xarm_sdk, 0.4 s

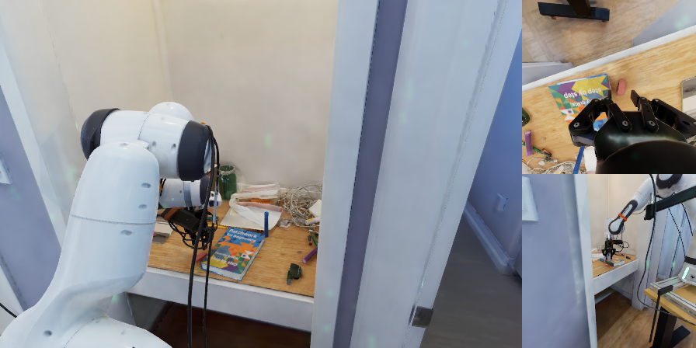R 509 341 76, -2 1 -100, -4 100 1, 47. Camera -71 -345 766, 74 52 -43, 57 -82 -1
arm.set_servo_cartesian([509.3, 341.1, 76.3, 179.4, -1.0, -177.6])
arm.set_gripper_position(456)

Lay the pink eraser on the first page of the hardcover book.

arm.set_servo_cartesian([522.5, 346.8, 70.5, 179.8, -0.3, -178.1])
arm.set_gripper_position(450)
